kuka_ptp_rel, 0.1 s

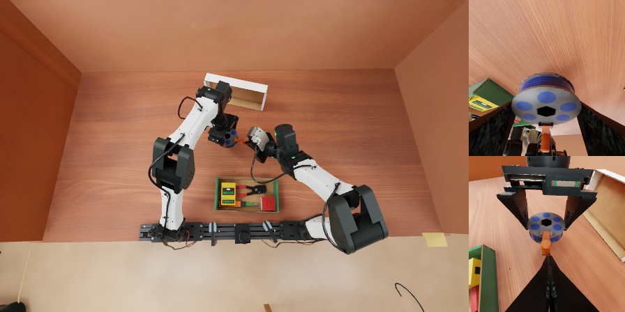R joints 21 88 39 10 -33 -25, 328 -29 111, 41 74 -53, 87 -48 1, 0. L joints -23 126 108 -75 16 -83, 367 49 91, -15 -24 -96, 88 -48 -2, 83. Camera 39 25 878, 30 0 -95, -1 -100 0

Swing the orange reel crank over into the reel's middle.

R: PTP_REL {A1 0.12, A2 -1.58, A3 1.84, A4 -3.83, A5 0.33, A6 0.19}
L: PTP_REL {A1 -0.11, A2 0.28, A3 0.60, A4 -0.39, A5 0.10, A6 0.14}
L: GRIP(42.3)
